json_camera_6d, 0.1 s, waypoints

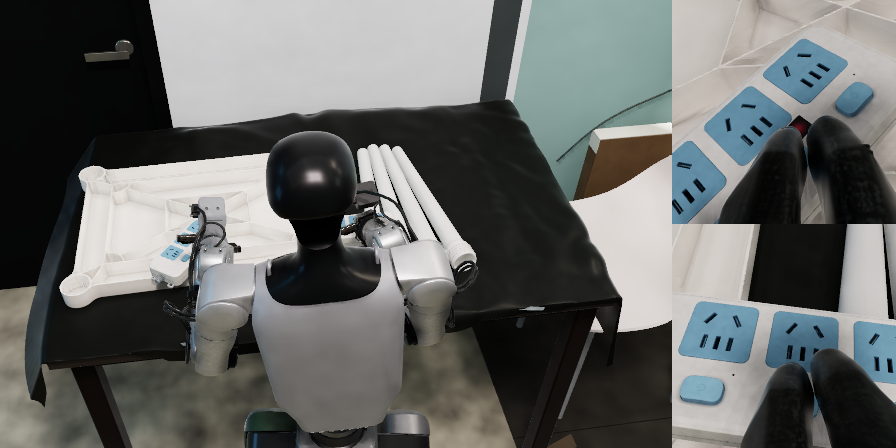R 50 -5 1386, -18 -17 97, 93 -36 11, 0. L -258 23 1358, -32 -19 93, 95 -6 32, 0. Camera 1019, -1 -75 -66
{"right": {"position": [0.050, -0.005, 1.386], "rotation": [-0.334, -0.917, -0.219, 0.925, -0.363, 0.110], "gripper": 0.000}, "left": {"position": [-0.258, 0.023, 1.358], "rotation": [0.007, -0.980, -0.200, 0.947, -0.057, 0.316], "gripper": 0.000}}

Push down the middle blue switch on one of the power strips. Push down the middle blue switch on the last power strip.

{"right": {"position": [0.046, 0.001, 1.388], "rotation": [-0.413, -0.907, -0.087, 0.909, -0.416, 0.023], "gripper": 0.000}, "left": {"position": [-0.268, 0.028, 1.369], "rotation": [0.048, -0.998, -0.040, 0.927, 0.029, 0.374], "gripper": 0.000}}
